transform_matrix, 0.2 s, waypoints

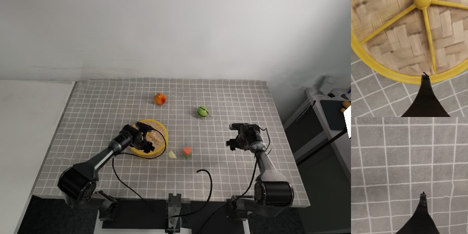R 255 -323 137, 12 -11 -99, -4 -99 11, 53. L 258 156 133, 20 -8 -98, -39 -92 -1, 52. Camera -163 18 1023, 56 -2 -83, 0 -100 3
right matrix: 0.992 -0.037 0.119 0.255 -0.024 -0.994 -0.109 -0.323 0.122 0.106 -0.987 0.137; gripper: 0.053
left matrix: 0.896 -0.395 0.203 0.258 -0.387 -0.919 -0.079 0.156 0.218 -0.007 -0.976 0.133; gripper: 0.052

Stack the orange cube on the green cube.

done
